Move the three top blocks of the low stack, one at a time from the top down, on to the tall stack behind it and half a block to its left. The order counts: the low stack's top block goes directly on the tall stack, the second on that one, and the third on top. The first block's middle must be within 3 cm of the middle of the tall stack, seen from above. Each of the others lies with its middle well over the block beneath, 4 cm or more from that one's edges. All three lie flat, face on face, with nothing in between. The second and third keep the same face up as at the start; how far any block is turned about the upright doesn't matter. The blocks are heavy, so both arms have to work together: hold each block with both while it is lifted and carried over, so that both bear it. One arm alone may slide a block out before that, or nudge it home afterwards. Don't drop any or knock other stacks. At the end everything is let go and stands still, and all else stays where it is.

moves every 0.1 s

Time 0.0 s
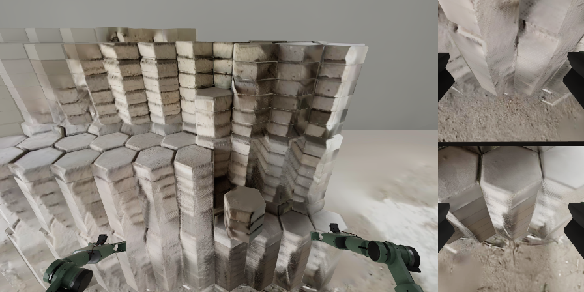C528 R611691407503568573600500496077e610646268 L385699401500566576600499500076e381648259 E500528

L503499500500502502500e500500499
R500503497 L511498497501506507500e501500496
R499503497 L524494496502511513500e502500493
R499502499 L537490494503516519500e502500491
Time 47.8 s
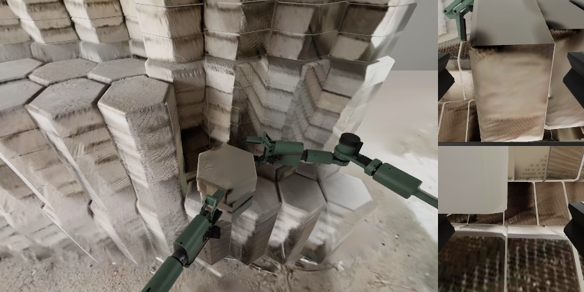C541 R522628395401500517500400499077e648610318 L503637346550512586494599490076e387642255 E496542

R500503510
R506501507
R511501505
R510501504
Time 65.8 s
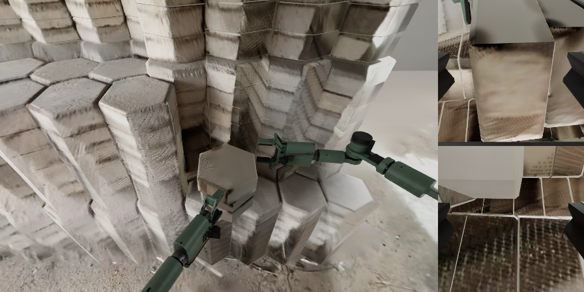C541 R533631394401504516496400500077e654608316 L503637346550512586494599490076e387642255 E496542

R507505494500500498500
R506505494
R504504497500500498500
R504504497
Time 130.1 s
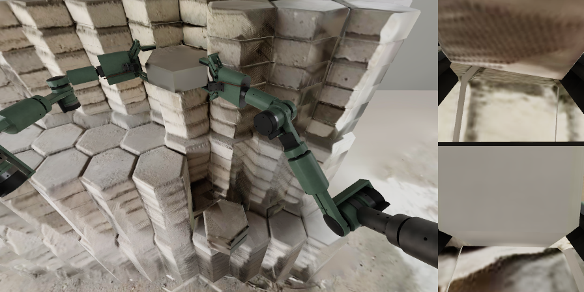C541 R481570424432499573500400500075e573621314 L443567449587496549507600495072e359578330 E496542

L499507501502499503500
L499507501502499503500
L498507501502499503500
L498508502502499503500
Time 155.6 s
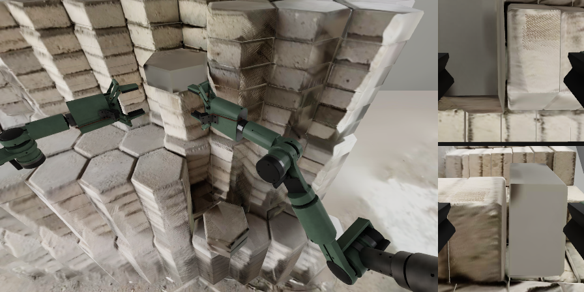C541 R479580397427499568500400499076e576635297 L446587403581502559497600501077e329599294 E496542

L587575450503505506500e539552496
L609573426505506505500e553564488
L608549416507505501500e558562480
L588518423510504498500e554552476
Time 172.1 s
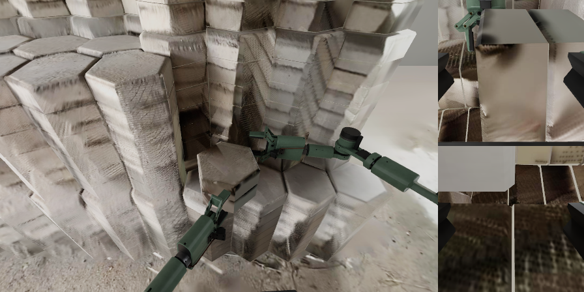C542 R524628398401500517500400500076e646610320 L507635341552512584494599490077e395644236 E496542

R489499501
R487499500
R489499499
R493498496
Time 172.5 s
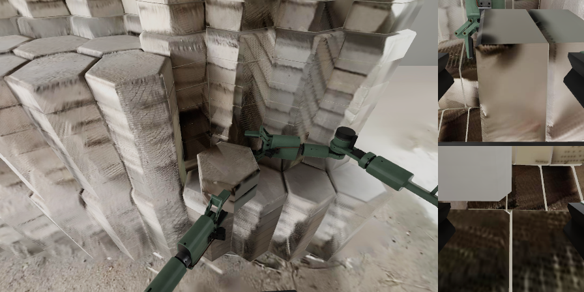C542 R520627399401500517500400500076e644610321 L507635341552512584494599490077e395644236 E496542

R495497493
R497498492
R499499493
R500499495
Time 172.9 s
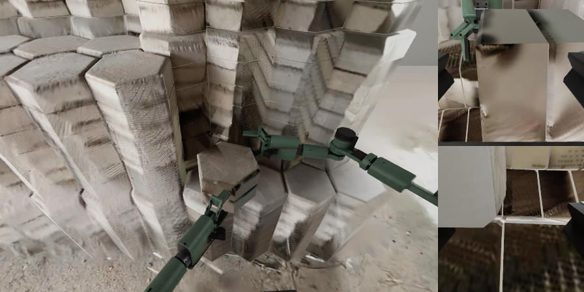C542 R518626397402500518500400499076e646610320 L507635341552512584494599490077e395644236 E496542

R501500496
R501501496
R501501495
R501501495
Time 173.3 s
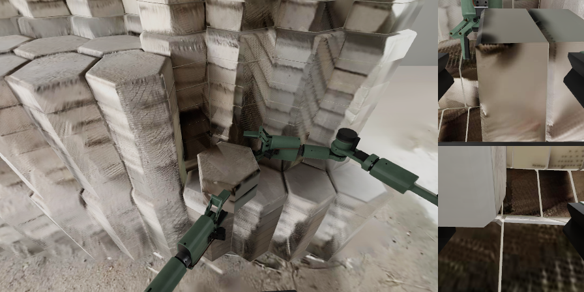C542 R519626396402500519499400498076e647610319 L507635341552512584494599490077e395644236 E496542

R501500495
R501500494
R501501494
R501501494
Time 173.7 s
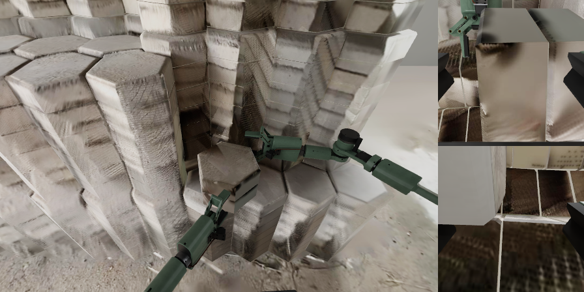C542 R520625396402501520499400497076e648610318 L507635341552512584494599490077e395644236 E496542

R500500493
R500501493
R501501493
R501500492
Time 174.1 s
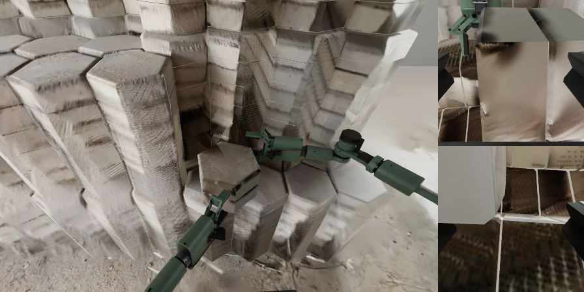C542 R521625396402501520499400496075e649610317 L507635341552512584494599490077e395644236 E496542

R500501492
R500501492
R500500491
R500501491498498501500
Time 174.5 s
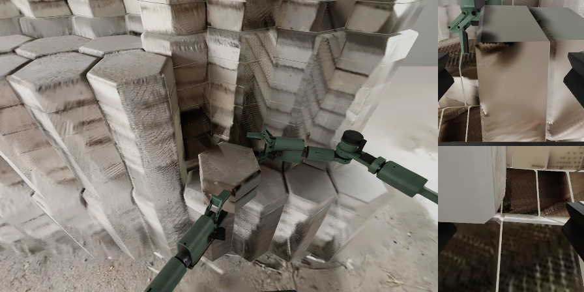C542 R522625395402501521498400496075e651610316 L507635341552512584494599490077e395644236 E496542

R500501491498498501500
R500500491497498501500
R500500491497498501500
R500500500500500500500
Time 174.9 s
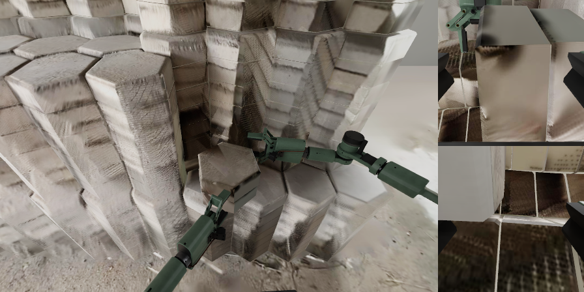C542 R522625394402500521499400495075e651610316 L507635341552512584494599490077e395644236 E496542

R500500500500500500500
R493504486496496501500
R497502500
R498501498e499501500
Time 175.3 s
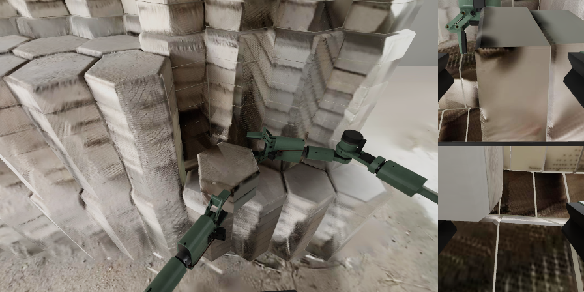C542 R522624394402500519499400496075e650610316 L507635341552512584494599490077e395644236 E496542

R499501498
R499501497
R500502497
R499501498
R499501498
R499502497
R500501500
R500501502
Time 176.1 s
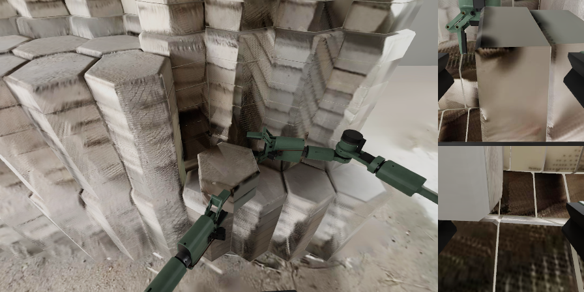C542 R521625394402500519500400496075e650610316 L507635341552512584494599490077e395644236 E496542

R505501500
R510501499
R512502497
R513502496
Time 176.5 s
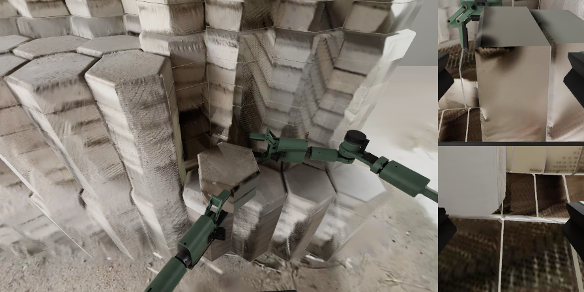C542 R525626393402500518499400497075e652609315 L507635341552512584494599490077e395644236 E496542

R509502498
R508504497499501499500
R510506494
R511507493499501498500
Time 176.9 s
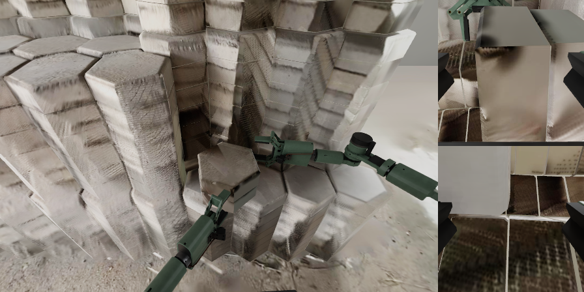C542 R529627390402501518498400498075e655609313 L507635341552512584494599490077e395644236 E496542

R509507493
R507507494499501498500
R506507494499501497500
R506506494
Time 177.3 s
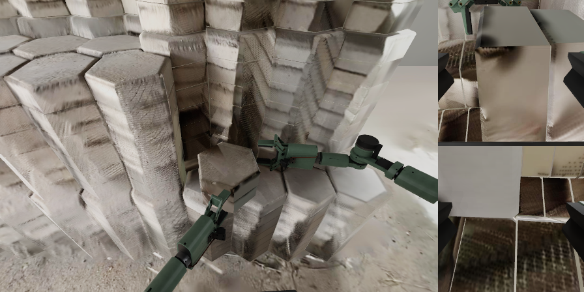C542 R532629388402505519495400499075e660607310 L507635341552512584494599490077e395644236 E496542

R505506495499501498500
R504506496
R503504498
R503503497
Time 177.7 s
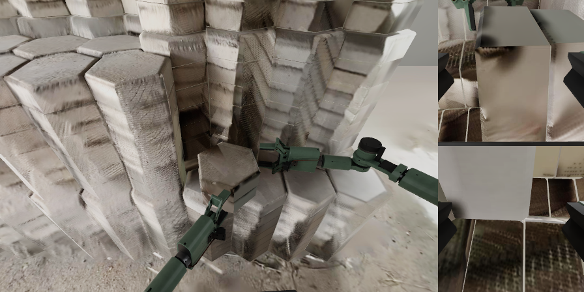C542 R533632386402507520493400500075e662607308 L507635341552512584494599490077e395644236 E496542

R503504496500500499500
R503505497499500498500
R503503497
R503503497500501499500
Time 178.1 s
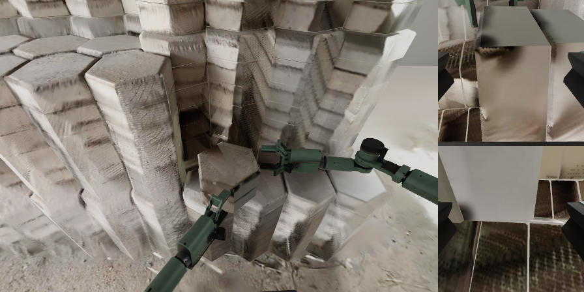C542 R535633384402508520492400501075e663606308 L507635341552512584494599490077e395644236 E496542

R502503498
R502504498
R502503498499500499500
R503503497
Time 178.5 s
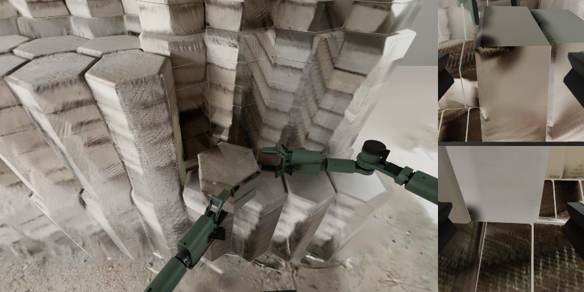C542 R536634383403510521491400502075e664606306 L507635341552512584494599490077e395644236 E496542

R503503497500501499500
R502503497
R502503498500500499500
R502504498
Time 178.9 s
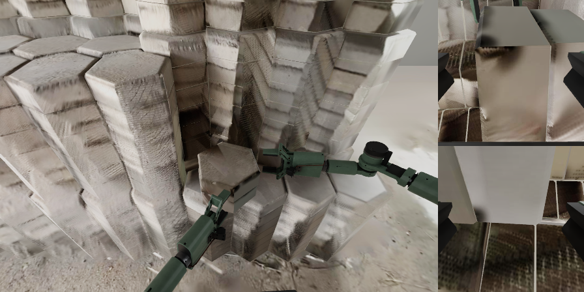C542 R537635382403511522489401502075e666605305 L507635341552512584494599490077e395644236 E496542

R502504498499500499500
R501502498
hold
hold
